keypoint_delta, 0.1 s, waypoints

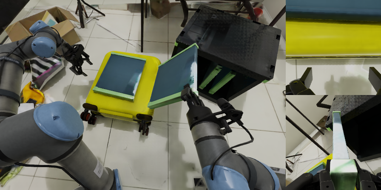R 185 413 219, 5 36 93, 73 62 -28, 34. L -346 640 483, 41 91 -8, -19 0 -98, 88. Camera 855, 0 90 43, 100 -1 0

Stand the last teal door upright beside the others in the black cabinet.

R496492492546550479498504493 L500501500500499500501499500
